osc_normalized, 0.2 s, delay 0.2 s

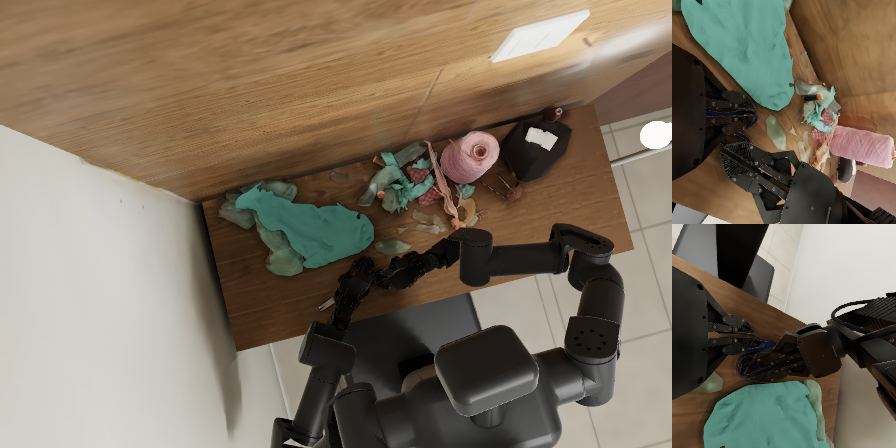R 231 83 23, -18 61 -77, 96 27 -1, 7. L 292 116 21, 52 -47 -71, -67 -74 -1, 11. Camera 336 184 1496, 6 -1 -100, -26 -97 0

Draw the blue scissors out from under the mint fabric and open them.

[0.023, -0.001, 0.000, -0.010, -0.001, 0.058, 1.00, 0.000, 0.000, 0.000, 0.000, 0.000, 0.000, 1.00]
